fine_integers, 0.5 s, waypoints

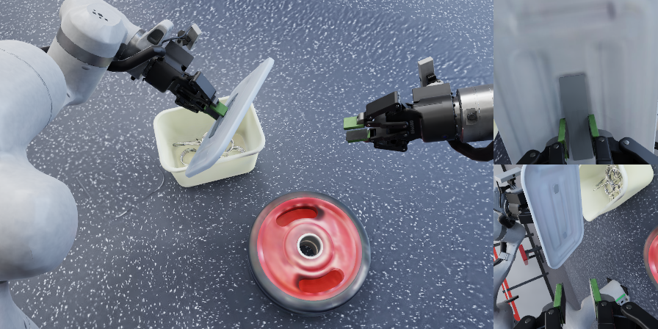R 436 -162 404, 9 90 -42, -12 -41 -90, 33. L 530 95 320, -31 -80 -51, -26 -45 86, 27. Camera 53 14 957, 48 2 -88, 4 -100 0
43628,-16165,40420,-19982,1761,-175,3289,53020,9520,31986,20587,-4678,-1769,2661

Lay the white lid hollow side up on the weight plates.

47436,-8530,40916,-15827,2055,2006,2990,46325,5119,34040,15933,1675,-2085,2
